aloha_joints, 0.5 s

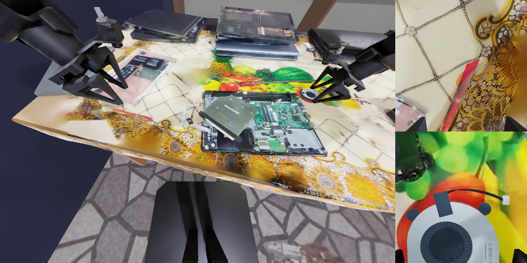R joints -90 68 98 -73 -79 62 55, 549 -407 13, 13 31 -94, 93 -37 0, 77. L joints 104 -66 -98 115 99 -34 -73, 438 221 106, 3 -35 -94, -99 -13 1, 57. Torso joints 160. Base. Camera 219 27 295, 50 0 -87, 1 -100 0
[1.815, -1.156, -1.711, 2.014, 1.734, -0.585, -1.266, 0.57, -1.579, 1.181, 1.706, -1.276, -1.379, 1.082, 0.965, 0.77, 0.160, 0.000, 0.000, 0.000]

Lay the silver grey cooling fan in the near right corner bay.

[1.815, -1.156, -1.711, 2.014, 1.734, -0.585, -1.266, 0.58, -1.562, 1.180, 1.694, -1.279, -1.354, 1.086, 0.935, 0.49, 0.160, 0.000, 0.000, -0.002]
